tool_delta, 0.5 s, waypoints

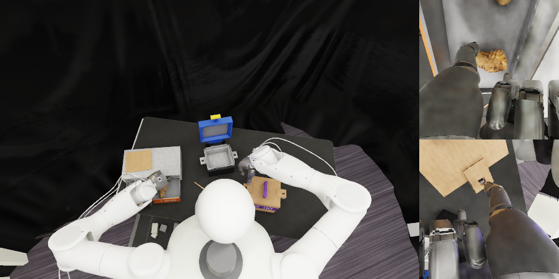R 181 1073 375, 8 91 -41, 24 -42 -88, 55, tips -47 -66 205, -45 -133 203, -23 -72 106, -6 -78 95, 15 -80 89. L -264 1191 375, -28 94 20, 58 0 82, 66, tips -53 61 200, -52 142 201, -18 76 104, 0 81 93, 21 83 87. Camera 1243, 0 88 48, 100 0 0

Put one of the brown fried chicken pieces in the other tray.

R500500500500500500502t500500500i500500500 L492500521501499500458t508519498i507481499l500500500
